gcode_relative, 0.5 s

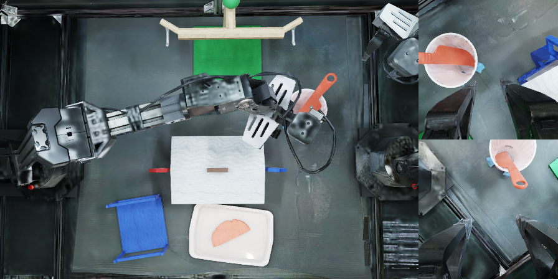R 201 -337 235, -31 24 -92, 61 79 0, 53. L 90 -148 172, -17 -49 -85, -87 49 -10, 28. Camera 5 0 900, 7 2 -100, -1 -100 -2

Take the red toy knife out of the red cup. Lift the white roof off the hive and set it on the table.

T1 G91 G1 X1.8 Y15.0 Z-7.7 A0.6 B-0.1 C0.6 S54.1
T2 G91 G1 X-35.3 Y50.4 Z3.0 A2.6 B1.4 C10.4 S31.0
